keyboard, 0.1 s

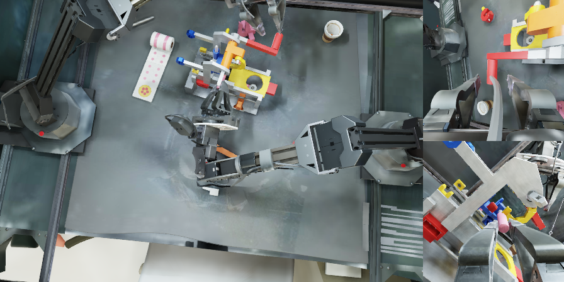R 30 780 287, 15 -12 98, 60 -78 -19, 11. L 145 716 403, 49 74 -46, -75 63 22, 37. Camera 919, 1 98 19, 100 -1 0

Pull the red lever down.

R> k1 l2 x5
